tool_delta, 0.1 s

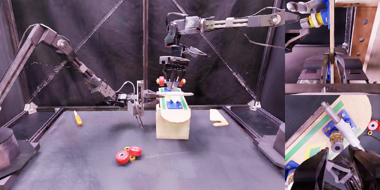R 119 207 673, -2 97 -25, -66 -20 -72, 33. L 85 277 730, 100 -1 -4, 1 100 0, 7. Camera 409, 0 34 94, 100 0 0

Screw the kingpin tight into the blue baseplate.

R502500501500501500501 L502504499499501500493
